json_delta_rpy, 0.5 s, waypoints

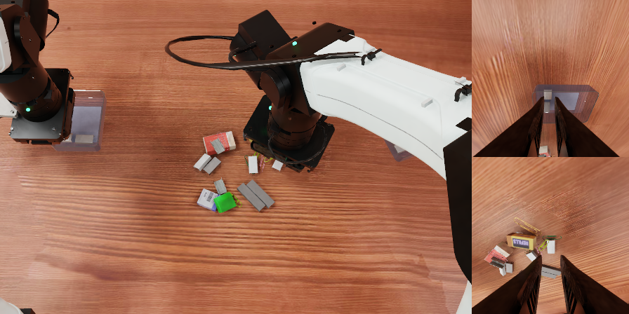R 288 -51 40, 1 3 -100, -45 -89 -3, 29. L 326 269 31, 4 0 -100, 100 1 4, 19. Camera 12 15 701, 38 0 -92, 2 -100 1

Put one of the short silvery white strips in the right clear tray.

{"right": {"position": {"x": -10.8, "y": 3.7, "z": -4.5}, "rotation": {"roll": 0.3, "pitch": -0.5, "yaw": -0.1}, "grip": 0.22}, "left": {"position": {"x": -0.1, "y": 0.2, "z": 24.5}, "rotation": {"roll": 0.1, "pitch": -2.6, "yaw": 0.0}}}
